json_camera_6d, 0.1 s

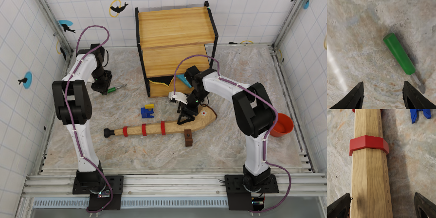R 71 34 987, -50 65 57, 5 -64 77, 72. L -274 -93 1075, 2 44 90, 18 -89 43, 44. Camera 951, -4 -49 -87
{"right": {"position": [0.071, 0.034, 0.987], "rotation": [-0.864, -0.410, -0.293, 0.045, -0.642, 0.765], "gripper": 0.072}, "left": {"position": [-0.274, -0.093, 1.075], "rotation": [-0.984, -0.150, 0.095, 0.176, -0.888, 0.425], "gripper": 0.044}}

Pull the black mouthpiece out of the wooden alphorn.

{"right": {"position": [0.079, 0.037, 0.973], "rotation": [-0.868, -0.423, -0.259, 0.059, -0.606, 0.793], "gripper": 0.072}, "left": {"position": [-0.289, -0.099, 1.048], "rotation": [-0.906, -0.401, 0.134, 0.422, -0.841, 0.340], "gripper": 0.045}}
